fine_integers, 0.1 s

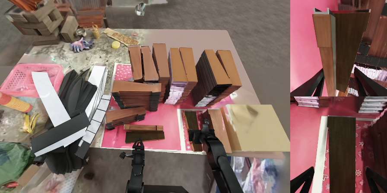R 736 -163 95, 58 4 -82, 5 -100 -1, 90. L 674 180 46, 94 2 -35, 35 3 94, 51. Base. Camera 611 138 806, 43 2 -90, 3 -100 -1
73604,-16286,9504,-29677,-690,-9435,9027,67350,18001,4650,14404,14966,10154,5123,0,0,0

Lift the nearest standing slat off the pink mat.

73604,-16286,9504,-29677,-690,-9435,9200,67449,18535,4936,14418,14900,10275,5226,0,0,-6
